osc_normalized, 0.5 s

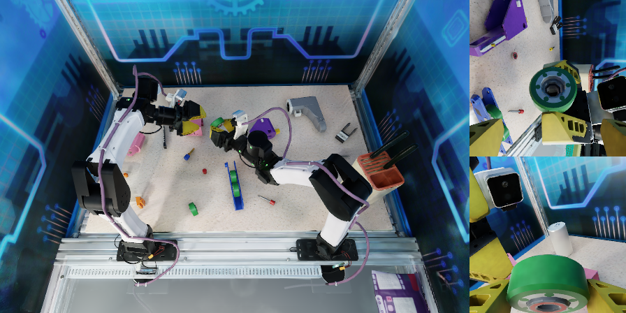R 363 57 233, 70 72 1, 69 -66 -30, 49. L 361 118 262, 13 -90 -42, -5 -43 90, 71. Camera -164 -8 951, 49 1 -87, 0 -100 -2

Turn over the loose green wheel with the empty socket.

[-0.004, 0.001, 0.009, 0.007, -0.006, 0.005, 0.22, 0.042, -0.157, -0.067, 0.016, -0.010, 0.015, -0.54]
